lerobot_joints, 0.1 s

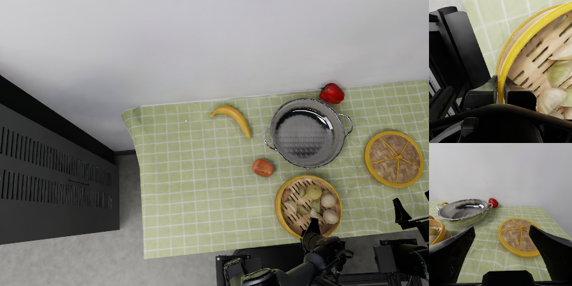R joints 6 0 2 -3 15 5, 184 -274 171, 97 12 -23, 13 -99 3, 100. L joints -72 88 -47 7 51 27, 88 56 69, 8 1 -100, 96 -28 7, 8. Camera 179 356 1058, 26 -3 -97, -9 -100 0
{"right_j1.pos": 5.7, "right_j2.pos": -0.1, "right_j3.pos": 1.7, "right_j4.pos": -2.7, "right_j5.pos": 14.8, "right_j6.pos": 5.2, "right_grip.pos": 100, "left_j1.pos": -72.5, "left_j2.pos": 87.8, "left_j3.pos": -47.0, "left_j4.pos": 6.7, "left_j5.pos": 51.0, "left_j6.pos": 27.1, "left_grip.pos": 8}

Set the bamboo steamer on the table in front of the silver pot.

{"right_j1.pos": 5.7, "right_j2.pos": -0.1, "right_j3.pos": 1.7, "right_j4.pos": -2.7, "right_j5.pos": 14.8, "right_j6.pos": 5.2, "right_grip.pos": 100, "left_j1.pos": -71.9, "left_j2.pos": 92.3, "left_j3.pos": -46.0, "left_j4.pos": 7.2, "left_j5.pos": 45.2, "left_j6.pos": 27.6, "left_grip.pos": 0}
